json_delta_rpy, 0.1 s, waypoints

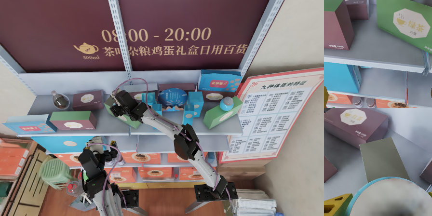R 448 231 466, 63 55 -55, 65 -76 -1, 67. L 231 306 433, 90 9 -42, 10 -100 0, 94. Camera -124 15 1244, 56 -2 -83, -7 -100 -2

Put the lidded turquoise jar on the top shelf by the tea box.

{"right": {"position": {"x": 13.5, "y": -5.0, "z": 8.0}, "rotation": {"roll": 1.2, "pitch": -2.1, "yaw": -3.6}, "grip": 0.49}, "left": {"position": {"x": -0.1, "y": 0.0, "z": 0.0}, "rotation": {"roll": -0.2, "pitch": -0.2, "yaw": -0.2}, "grip": 1.00}}
